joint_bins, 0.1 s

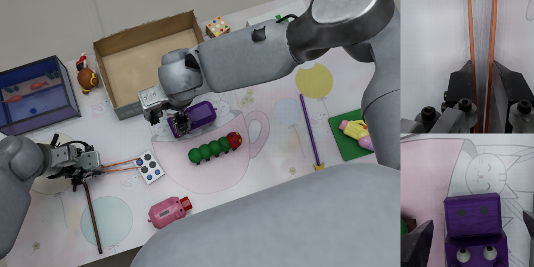R joints 8 75 -90 74 43 -37 -26, 400 12 95, -2 14 -99, 99 12 -1, 71. L joints 38 -48 27 -66 10 -6 53, 348 234 21, -6 -41 -91, -99 13 1, 15. Camera 99 33 1221, 21 -7 -97, -31 -95 0

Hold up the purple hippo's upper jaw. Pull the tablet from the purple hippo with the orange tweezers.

128 128 128 128 128 128 128 205 128 132 127 121 127 130 129 0
